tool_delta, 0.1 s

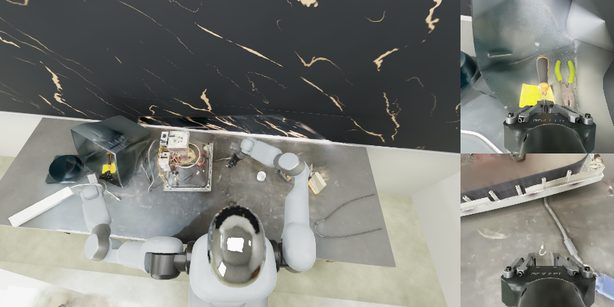R 23 1331 702, -37 93 8, 23 1 97, 28. L -740 1305 636, -19 61 77, 97 1 24, 3. Camera 1347, 2 86 51, 100 -2 0

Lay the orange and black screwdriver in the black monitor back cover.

R502499506500500499499 L494500504500500500497
